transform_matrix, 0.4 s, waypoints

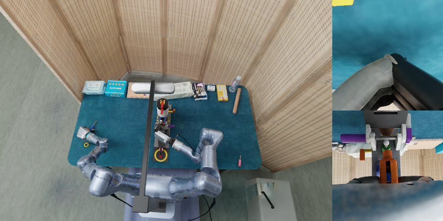R 385 2 198, 91 2 -41, -1 100 3, 27, tips -9 103 116, -23 123 145, -29 85 92, -45 83 82, -60 78 70. L 404 549 9, 63 -17 -76, 26 96 0, 14, tips -3 95 109, 16 109 140, 19 65 66, 34 65 59, 50 71 53. Camera -83 -48 1322, 46 2 -89, 5 -100 0
right matrix: -0.414 -0.013 0.910 0.385 0.021 1.000 0.024 0.002 -0.910 0.029 -0.414 0.198; gripper: 0.027; thumb: -0.009 0.103 0.116; index: -0.023 0.123 0.145; middle: -0.029 0.085 0.092; ring: -0.045 0.083 0.082; little: -0.060 0.078 0.070
left matrix: -0.732 0.262 0.629 0.404 0.200 0.965 -0.170 0.549 -0.651 0.001 -0.759 0.009; gripper: 0.014; thumb: -0.003 0.095 0.109; index: 0.016 0.109 0.140; middle: 0.019 0.065 0.066; ring: 0.034 0.065 0.059; little: 0.050 0.071 0.053

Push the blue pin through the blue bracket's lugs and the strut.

right matrix: -0.415 -0.013 0.910 0.385 0.021 0.999 0.024 0.002 -0.910 0.029 -0.414 0.198; gripper: 0.000; thumb: -0.010 0.102 0.117
left matrix: -0.732 0.262 0.629 0.406 0.200 0.965 -0.170 0.548 -0.651 0.001 -0.759 0.011; gripper: 0.000
